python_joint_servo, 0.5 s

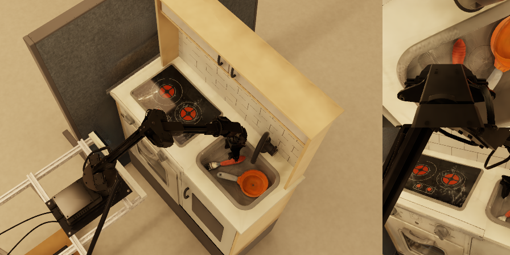R joints -22 43 -13 3 59 -1, 389 -155 -22, 0 1 -100, -39 -92 -1, 34. Camera -107 -574 1390, 28 36 -89, 79 -62 0
arm.servo_j([-0.383, 0.742, -0.231, 0.051, 1.037, -0.015])
arm.gripper.move(0.034)

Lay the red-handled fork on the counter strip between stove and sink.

arm.servo_j([-0.423, 0.747, -0.229, 0.035, 1.029, -0.008])
